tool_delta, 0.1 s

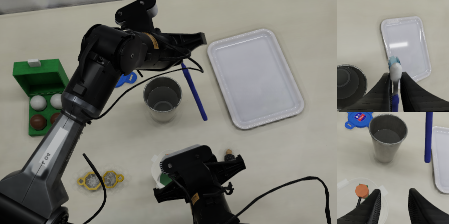R 44 702 138, -14 72 68, 93 -13 34, 29. L 16 644 328, 41 83 38, 88 -48 8, 9. Camera 914, 0 95 31, 100 0 0

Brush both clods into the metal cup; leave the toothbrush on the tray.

R512553516506496463505 L474487534499481473493
